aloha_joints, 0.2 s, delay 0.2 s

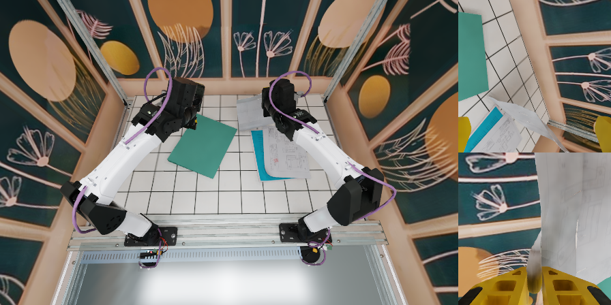R joints 26 89 81 -16 17 94, 458 -156 310, 92 8 -38, -37 -9 -92, 8. L joints -34 89 97 -45 -20 -94, 386 106 336, 82 -14 -55, 51 -28 82, 93. Camera -106 -2 845, 50 -1 -87, -2 -100 0
[-0.597, 1.545, 1.693, -0.782, -0.356, -1.638, 1.00, 0.458, 1.549, 1.418, -0.275, 0.305, 1.642, 0.09]

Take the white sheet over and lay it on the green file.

[-0.627, 1.662, 1.944, -0.932, -0.266, -1.824, 1.00, 0.658, 1.557, 1.465, -0.193, 0.562, 1.709, 0.00]
